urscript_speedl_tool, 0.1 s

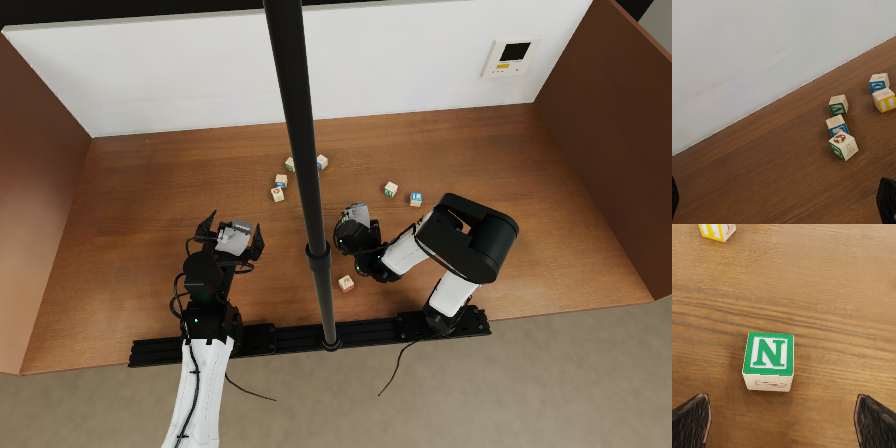R 39 809 480, -15 52 84, 98 -5 21, 68. L -244 681 415, 8 9 99, 89 43 -11, 100. Camera 865, -1 86 51, 100 1 0

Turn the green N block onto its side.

speedl(in_tool([-0.006, -0.003, 0.004, 0.02, 0.01, 0.00]), a=5) # right
rq_move(85) # right
speedl(in_tool([0.000, 0.000, 0.000, 0.00, 0.00, 0.00]), a=5) # left
rq_move(0) # left
